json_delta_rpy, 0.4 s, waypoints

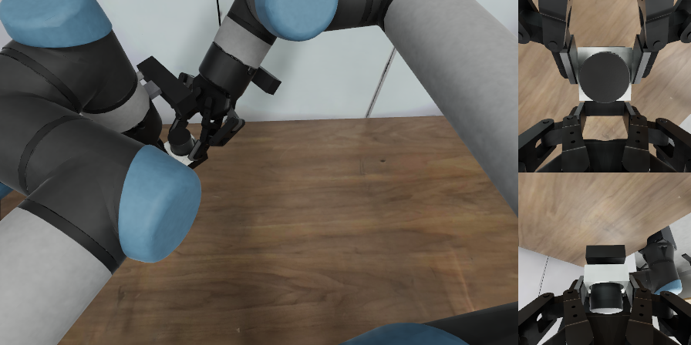R 466 110 321, -46 55 -70, -76 -65 -1, 45. L 431 153 297, 6 -7 -100, -76 -65 0, 42. Camera 144 8 756, 51 -2 -86, -4 -100 0

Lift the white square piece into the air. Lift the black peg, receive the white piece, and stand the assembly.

{"right": {"position": {"x": 0.8, "y": 0.1, "z": -5.7}, "rotation": {"roll": 0.3, "pitch": 0.4, "yaw": -0.4}, "grip": 0.68}, "left": {"position": {"x": 0.0, "y": -0.2, "z": 1.0}, "rotation": {"roll": 0.0, "pitch": 0.1, "yaw": -0.2}, "grip": 0.02}}
